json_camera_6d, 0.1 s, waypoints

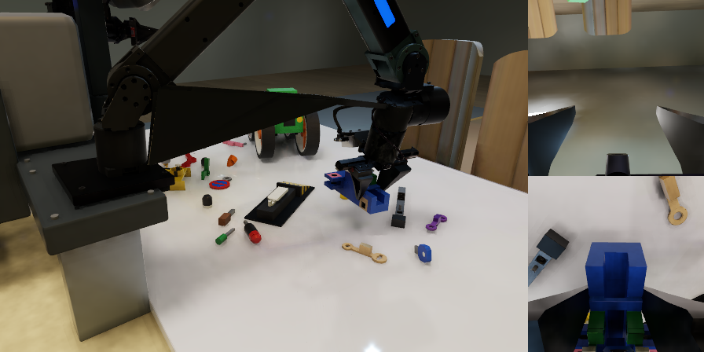R 197 33 727, -9 81 59, -93 15 -35, 40. L -290 -360 962, 79 -21 58, -62 -33 72, 85. Camera 383, 0 -93 -37
{"right": {"position": [0.197, 0.033, 0.727], "rotation": [0.369, 0.572, -0.732, -0.925, 0.153, -0.347], "gripper": 0.040}, "left": {"position": [-0.290, -0.360, 0.962], "rotation": [-0.043, 0.923, 0.383, -0.617, -0.326, 0.717], "gripper": 0.085}}

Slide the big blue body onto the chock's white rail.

{"right": {"position": [0.159, 0.005, 0.712], "rotation": [0.244, 0.593, -0.768, -0.967, 0.092, -0.236], "gripper": 0.028}, "left": {"position": [-0.290, -0.360, 0.962], "rotation": [-0.043, 0.923, 0.383, -0.617, -0.326, 0.716], "gripper": 0.085}}
